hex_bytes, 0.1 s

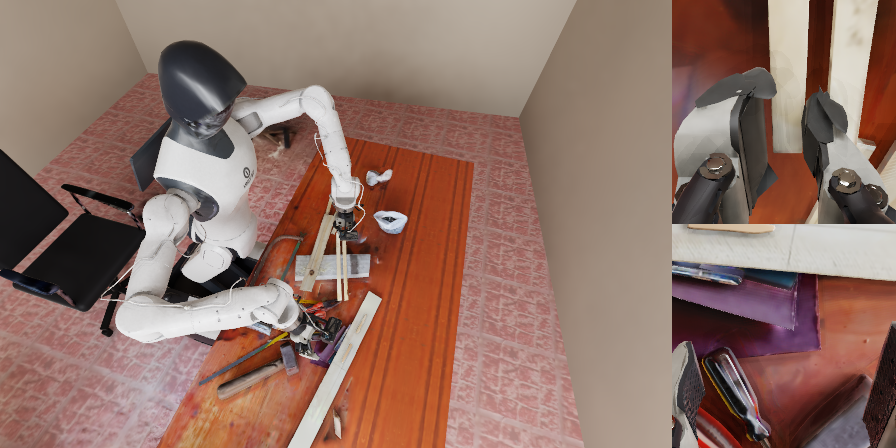R -49 1040 342, 49 85 -20, -38 0 -93, 78. L 37 1130 819, 0 98 -21, -100 0 0, 13. Camera 1170, 0 79 62, 100 0 0

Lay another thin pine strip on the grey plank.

800800800800800800587800800800800800800FFF
